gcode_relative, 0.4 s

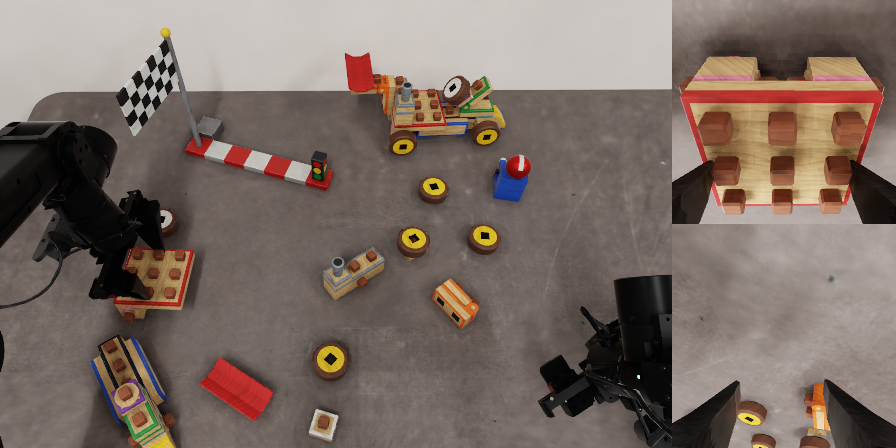R 238 -308 107, 42 -1 -91, -43 88 -21, 49. L 408 245 65, -6 -27 -96, 100 -8 -4, 77. Camera 19 -5 714, 58 -3 -81, -4 -100 0

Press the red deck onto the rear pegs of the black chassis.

T1 G91 G1 X0.0 Y0.0 Z0.0 A0.0 B0.0 C0.0 S49.5
T2 G91 G1 X-33.4 Y27.7 Z50.6 A1.6 B-0.4 C-23.7 S64.1
